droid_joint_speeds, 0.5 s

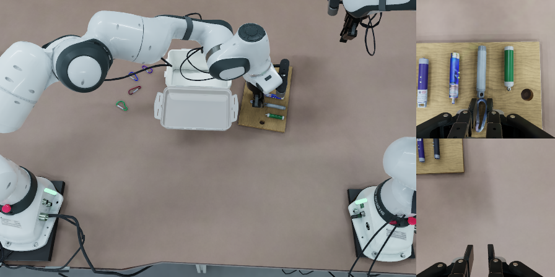R joints -27 14 36 -124 -10 134 -64, 547 -444 159, 0 0 -100, 98 -17 0, 23. L joints -37 67 -40 -68 37 131 23, 361 -179 27, -4 -20 -98, -99 17 0, 17. Camera -271 -11 1123, 41 1 -91, 3 -100 1

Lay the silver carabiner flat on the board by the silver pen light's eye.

[0.00, 0.00, 0.00, 0.00, 0.00, 0.00, 0.00, 0.74, -0.01, 0.01, 0.01, 0.01, 0.00, 0.00, -0.01, 0.68]
